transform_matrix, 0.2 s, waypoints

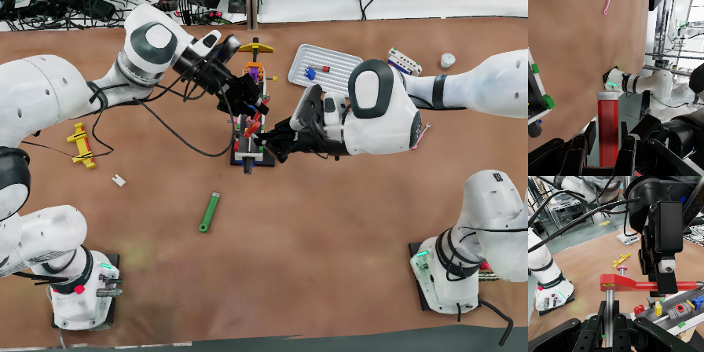R 212 4 404, 26 83 -49, 90 -39 -18, 12. L 289 4 401, -42 -76 -50, -5 -53 85, 35. Camera -271 20 1221, 43 -2 -90, -4 -100 0
right matrix: 0.342 0.902 0.264 0.212 0.397 -0.394 0.829 0.004 0.852 -0.179 -0.493 0.404; gripper: 0.012
left matrix: 0.904 -0.050 -0.424 0.289 -0.384 -0.527 -0.758 0.004 -0.186 0.849 -0.495 0.401; gripper: 0.035

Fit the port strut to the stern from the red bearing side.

right matrix: 0.344 0.902 0.260 0.212 0.402 -0.392 0.827 0.004 0.848 -0.180 -0.498 0.404; gripper: 0.000
left matrix: 0.905 -0.061 -0.421 0.291 -0.387 -0.528 -0.756 0.004 -0.176 0.847 -0.502 0.402; gripper: 0.036
